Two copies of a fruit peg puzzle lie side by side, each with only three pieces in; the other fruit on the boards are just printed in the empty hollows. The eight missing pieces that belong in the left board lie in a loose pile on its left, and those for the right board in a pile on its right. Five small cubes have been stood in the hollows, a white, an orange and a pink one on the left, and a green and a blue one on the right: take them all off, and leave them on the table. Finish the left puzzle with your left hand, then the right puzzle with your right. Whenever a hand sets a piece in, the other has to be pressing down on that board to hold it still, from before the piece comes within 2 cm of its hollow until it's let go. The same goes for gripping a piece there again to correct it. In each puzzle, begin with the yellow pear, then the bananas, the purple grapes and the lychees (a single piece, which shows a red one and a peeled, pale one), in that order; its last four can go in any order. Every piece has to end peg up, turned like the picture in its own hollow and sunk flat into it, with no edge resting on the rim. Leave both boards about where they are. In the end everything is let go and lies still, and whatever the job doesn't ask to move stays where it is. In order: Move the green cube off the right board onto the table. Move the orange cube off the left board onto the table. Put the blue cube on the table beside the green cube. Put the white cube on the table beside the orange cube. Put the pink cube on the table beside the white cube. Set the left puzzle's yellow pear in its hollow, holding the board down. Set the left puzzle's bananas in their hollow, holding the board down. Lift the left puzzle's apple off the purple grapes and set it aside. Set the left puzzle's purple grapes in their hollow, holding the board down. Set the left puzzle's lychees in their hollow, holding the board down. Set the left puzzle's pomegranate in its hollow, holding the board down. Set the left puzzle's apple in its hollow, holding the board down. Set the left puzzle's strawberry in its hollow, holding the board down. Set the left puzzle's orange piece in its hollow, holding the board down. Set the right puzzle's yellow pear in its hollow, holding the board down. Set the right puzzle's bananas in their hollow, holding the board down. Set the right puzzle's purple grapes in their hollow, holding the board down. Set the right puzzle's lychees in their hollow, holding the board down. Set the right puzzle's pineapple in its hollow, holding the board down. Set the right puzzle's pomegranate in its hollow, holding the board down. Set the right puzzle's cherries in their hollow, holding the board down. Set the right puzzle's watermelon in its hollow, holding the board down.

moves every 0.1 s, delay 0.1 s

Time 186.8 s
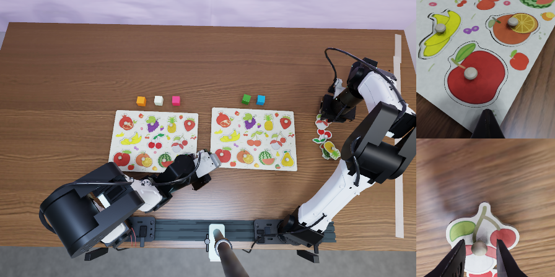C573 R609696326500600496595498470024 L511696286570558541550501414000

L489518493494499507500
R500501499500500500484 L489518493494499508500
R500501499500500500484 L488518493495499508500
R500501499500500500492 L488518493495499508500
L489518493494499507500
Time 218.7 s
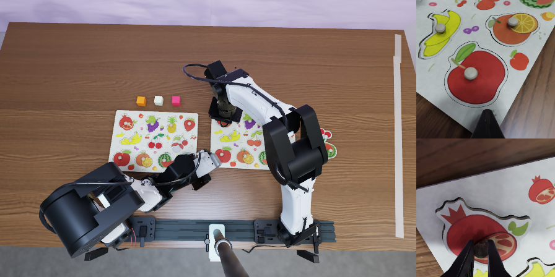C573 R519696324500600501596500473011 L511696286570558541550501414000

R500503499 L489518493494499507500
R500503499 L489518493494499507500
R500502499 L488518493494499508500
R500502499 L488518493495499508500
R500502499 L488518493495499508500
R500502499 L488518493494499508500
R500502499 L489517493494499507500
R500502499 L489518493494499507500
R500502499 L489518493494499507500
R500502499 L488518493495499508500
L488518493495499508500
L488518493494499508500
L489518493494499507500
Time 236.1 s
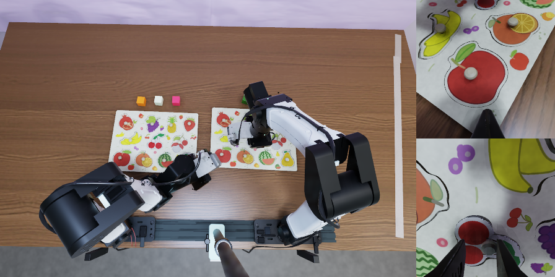C573 R544694307501600498489502599024 L511696286570558541550501414000

R547465495502509500508 L489518493494499508500
R570481487500515500505 L489518493494499507500
R582492482499517500500 L489518493494499507500
R587496480499518500500 L489518493494499507500
R588496482500518500500 L488518493494499508500
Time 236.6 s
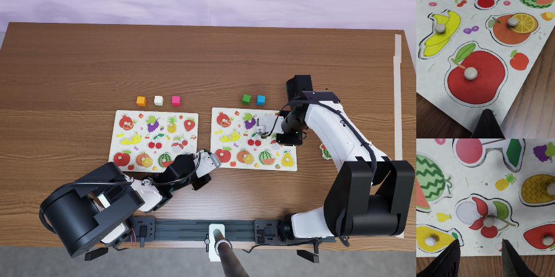C573 R568685306500600499512501599032 L511696286570558541550501414000

R585495485502516499500 L488518493495499508500
R584495486502515499500 L488518493495499508500
R571499491502510499500 L489518493494499508500
R560503496501507499500 L489518493494499507500
R536510499 L489518493494499507500
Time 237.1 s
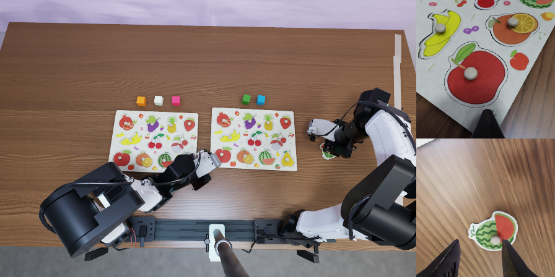C573 R603685298499600499541501591032 L511696286570558541550501414000

R520514503 L489518493494499508500
R509511506502497498500 L489517493495499508500
R506508506503498498500 L488518493494499508500
R504505504502498498500 L489518493494499507500
R502504501 L489518493494499507500
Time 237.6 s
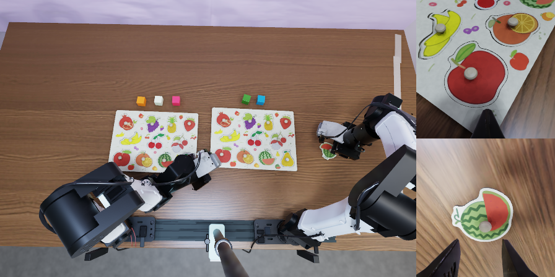C573 R610690298500600500542500591032 L511696286570558541550501414000

R502503501 L489518493494499508500
R501503500 L488518493495499508500
R501502500 L488518493495499508500
R501502499 L489518493494499507500
R501502499 L489518493494499507500
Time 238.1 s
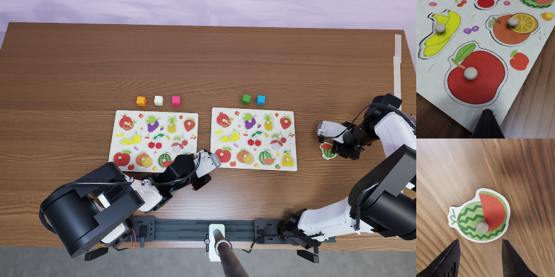C573 R610690299500600500541500591032 L511696286570558541550501414000

L489518493494499507500
L488518493495499508500
L488518493495499508500
L489517493495499508500
L489518493494499507500
R500504499 L489518493494499507500
R501509498 L489518493494499507500
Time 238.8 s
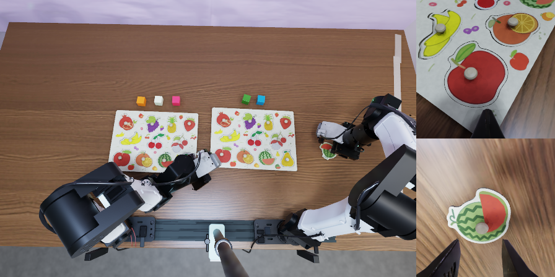C573 R610690298501600500540499592032 L511696286570558541550501414000

R501512498 L488518493494499508500
R502513500 L488518493495499508500
R503512501 L488518493495499508500
R503510503 L489518493494499508500
R503508503 L489518493494499507500
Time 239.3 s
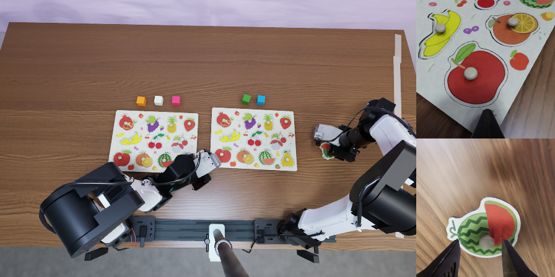C573 R609695297500600499540501592032 L511696286570558541550501414000

R504505504 L489518493494499507500
R503502503 L489518493494499508500
R502501502 L489518493494499508500
R502499501 L488518493494499508500
L488518493494499507500
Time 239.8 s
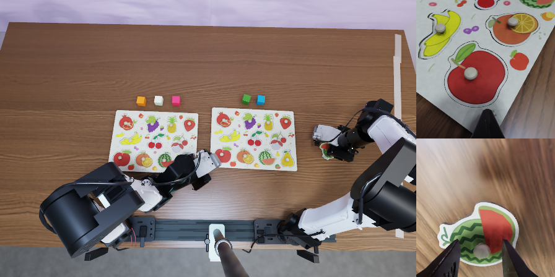C573 R610697298500600500540500592032 L511696286570558541550501414000

L489518493494499508500
L488518493495499508500
L488518493495499508500
L489518493494499507500
L489518493494499507500
R500499501500500501475 L489518493494499507500
R500500501500500501475 L488518493495499508500
R500499501500500501488 L488518493495499508500
L488518493494499508500
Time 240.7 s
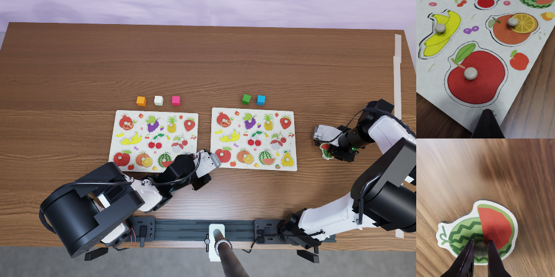C573 R610697298500600500540500592011 L511696286570558541550501414000

L489518493494499507500
L489518493494499507500
R500494501 L489518493494499508500
R499488500 L488517493495499508500
R499472500 L488518493495499508500
R498458500 L489518493494499508500
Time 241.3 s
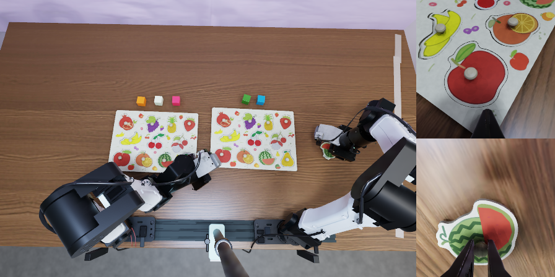C573 R611696298500600499540501592011 L511696286570558541550501414000

R493458500502509500500 L489518493494499507500
R487464498502516500500 L489518493494499507500
R472479493501535501500 L489518493494499507500
R462489493500550502500 L488518493494499508500
R453494493501565502500 L488518493495499508500
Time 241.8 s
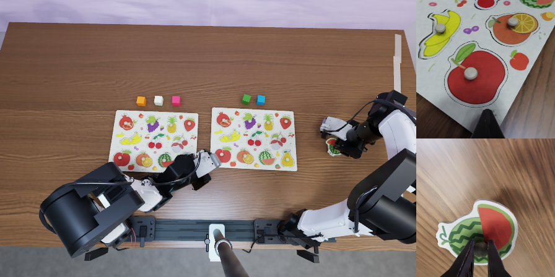C573 R608685298500600500556500583011 L511696286570558541550501414000

R450496492501574502500 L488518493495499508500
R450496493502580501500 L488518493494499508500
R451496495502583501500 L489518493494499507500
R451496495503584501500 L489518493494499507500
R450497495503586501500 L488518493494499508500
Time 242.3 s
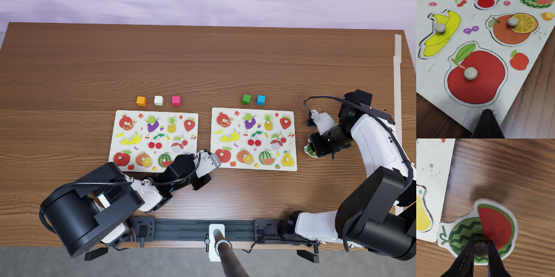C573 R590685295500600499598500519011 L511696286570558541550501414000

R448497495503587501500 L488518493495499508500
R447497495503589501500 L488518493495499508500
R446497495503591501500 L488518493494499508500
R445497494503592501500 L489518493494499507500
R446500494503591501500 L489517493494499507500
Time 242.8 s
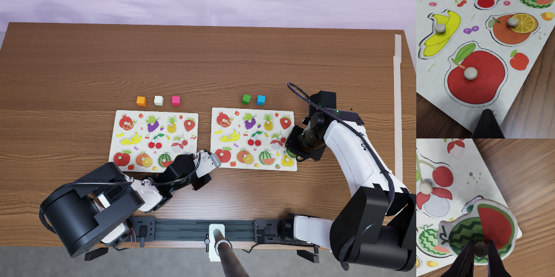C573 R572684293500600500581500441011 L511696286570558541550501414000

R447503494503590501500 L489518493494499508500
R456512495503579501500 L488518493495499508500
R465520498504568501500 L488518493495499508500
R479526500504550501500 L489518493494499507500
R491529504505533500500 L489518493494499507500
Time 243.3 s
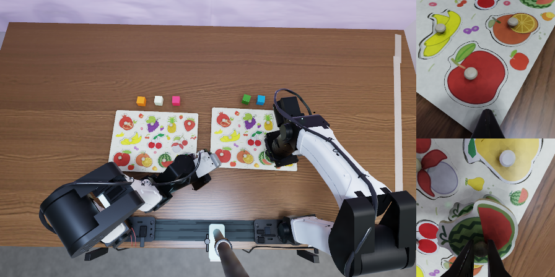C573 R555688290499600499518499402011 L511696286570558541550501414000

R498522507505519500500 L489518493494499507500
R499514508505511499500 L488518493494499508500
R500506508505507499500 L488518493494499508500
R500503505504504499500 L488518493495499508500
R501503502503503499500 L488518493495499508500
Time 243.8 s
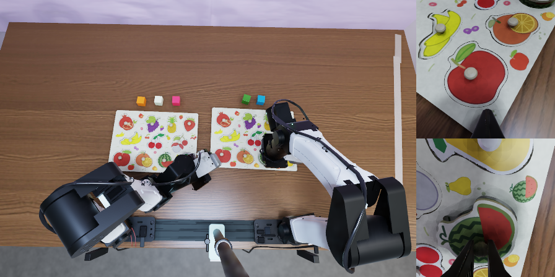C573 R553694291499600501497501400011 L511696286570558541550501414000

R501503501502502499500 L488518493494499508500
R501503500 L489518493494499507500
R501502500 L489518493494499507500
L488518493494499508500
L488518493495499508500
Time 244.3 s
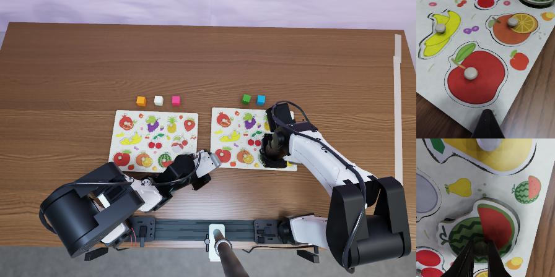C573 R553695291498600502495502400011 L511696286570558541550501414000

L488518493495499508500
L489518493494499508500
L489518493494499507500
L489518493494499507500
L489518493494499508500
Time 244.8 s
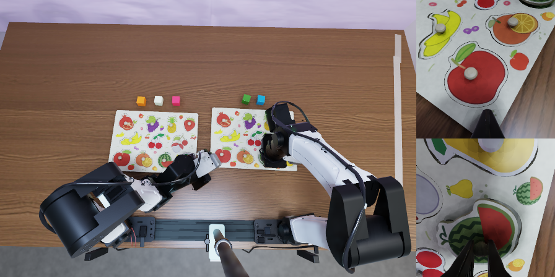C573 R553695291499600503495503400011 L511696286570558541550501414000

L488518493495499508500
R499499499499499500500 L488518493494499508500
R498500499498499499500 L489518493494499507500
L489518493494499507500
L489518493494499507500
L488518493495499508500
L488518493495499508500
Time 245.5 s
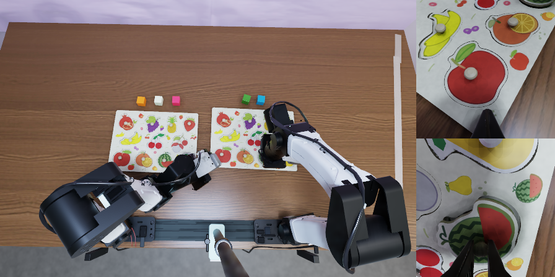C573 R553696291500600502496502400011 L511696286570558541550501414000

L488518493495499508500
L489518493494499507500
L489518493494499507500
L489518493494499507500
L488518493494499508500
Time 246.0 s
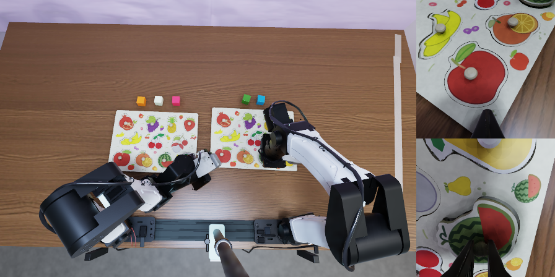C573 R553695291500600501496501400011 L511696286570558541550501414000

L488518493495499508500
R501501499499500500500 L488518493495499508500
R501503498498500500500 L488518493494499508500
R501504498 L489518493494499507500
R501504498497500500500 L489518493494499507500
R500503499 L489518493494499508500
R500501499 L488518493494499508500
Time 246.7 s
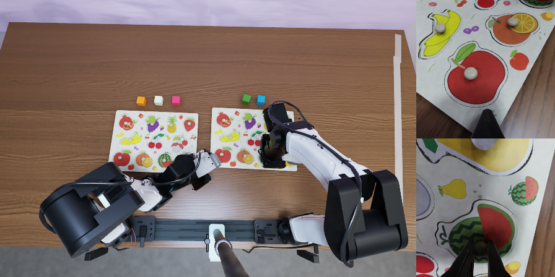C573 R553697291501600499496499400011 L511696286570558541550501414000

L488518493495499508500
L489518493494499508500
L488518493494499508500
L489518493494499507500
L489518493494499507500
L488518493494499508500
L488518493495499508500
L488518493495499508500
L488518493494499508500
L489518493494499507500
L489518493494499507500
L489518493494499508500
R500501499500500500514 L488518493495499508500
R500501499500500500514 L488518493495499508500
R500501499500500500510 L489518493494499507500
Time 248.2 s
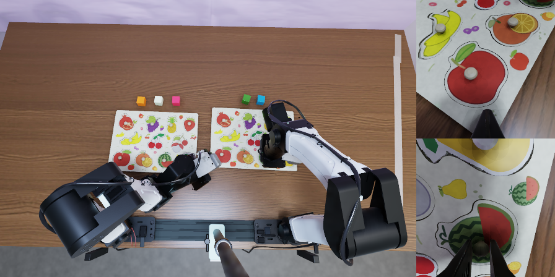C573 R553697291501600498496498400019 L511696286570558541550501414000

L489518493494499507500
L489518493494499508500
L489518493494499508500
R500496499 L488518493494499508500
R500491500 L489518493494499507500
R500471500 L493512495494499507500
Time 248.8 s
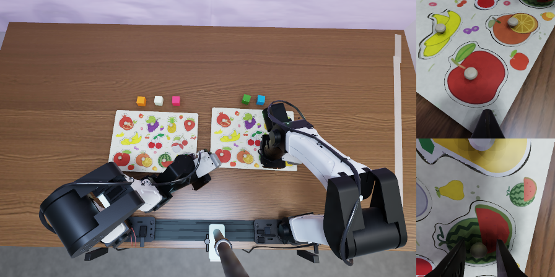C573 R553697290501600497496497400024 L511696286570558541550501414000

R499451502 L497505498494499508500
R499435505503500501536 L500500500495499508500
R499431503502500500536 L502495501495499507500
R501451495498500500519 L502491501497499504500
R502470490496500499500 L501486501499499503500
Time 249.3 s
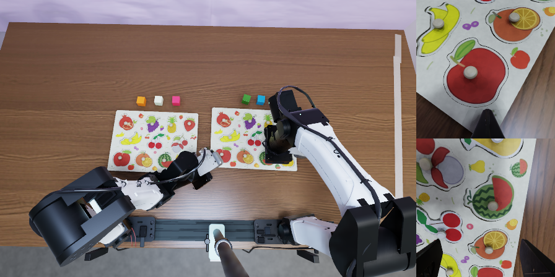C573 R553679293500600502496502400059 L511696286566564538550500414000

R502487490496500499500 L499466500
R501492494 L498446500
R500493500 L488431495503499497540
R500493503 L477429488503500497540
R500493504 L465455480500500500540
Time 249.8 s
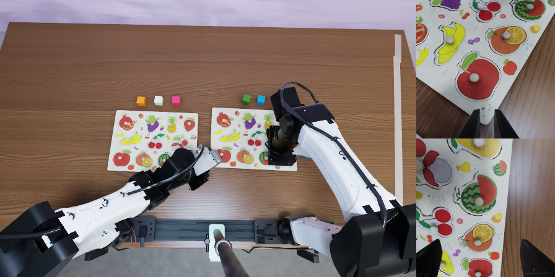C573 R553676290501600496496496400060 L508681284566564539551500414026

R500493504 L461477478498500503522
R500493504 L474495482497501503514
R499493504 L484503486497502503500
R499494504 L494503492499503501500
R500496503 L500496498
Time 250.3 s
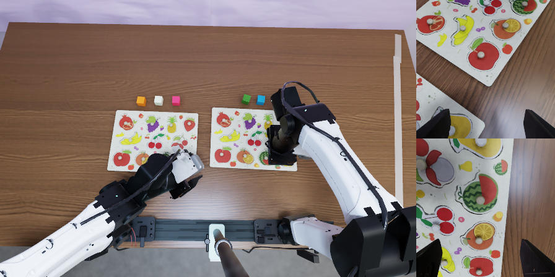C573 R553675290501600497496497400060 L496675278563567539553500415059

L504489502503502496500
L506486503504501495500
L506485504505501495500
L506485504505501495500
L506486504504501495500
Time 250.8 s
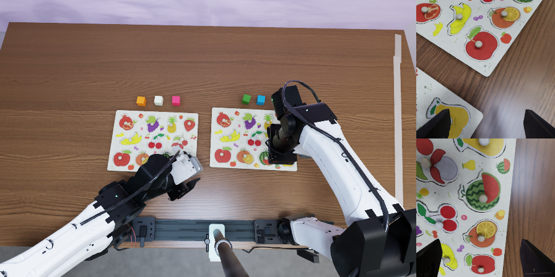C573 R553674290501600498496498400060 L495676277562569537552499415059

L506489503503501496500
L505491503503501497500
L504492503503500498500
L503493503
L502495502
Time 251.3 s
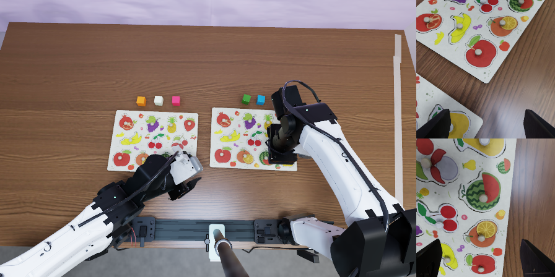C573 R553674290501600498496498400060 L496674277565566538551500414059

L501497502
L501497501
L501497501
L501498502
hold
